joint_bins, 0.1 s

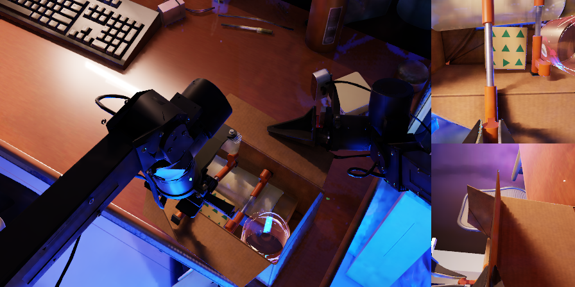R joints 8 126 81 25 -76 59, 468 -69 133, 8 99 -7, 17 -9 -98, 3. L joints -37 111 114 -83 -2 -2, 324 67 173, 13 -7 -99, -56 -83 -1, 13. Camera -5 6 874, 52 3 -86, 2 -100 -2

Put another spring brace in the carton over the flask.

128 128 128 128 128 128 0 127 127 128 129 125 127 0
